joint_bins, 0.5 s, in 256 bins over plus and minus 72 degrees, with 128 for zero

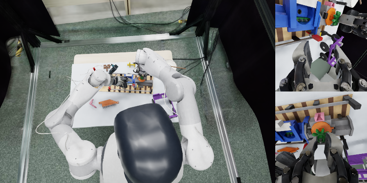R joints 17 -99 -66 -51 90 38 53, 520 -47 111, 0 3 -100, -25 -97 -3, 14. L joints 41 -53 -28 -83 -35 26 -47, 472 47 125, 13 -75 -64, 18 -62 76, 50. Camera 9 16 1235, 33 -2 -94, -5 -100 0

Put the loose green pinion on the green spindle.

128 128 128 128 128 128 128 58 128 128 128 128 128 128 128 103
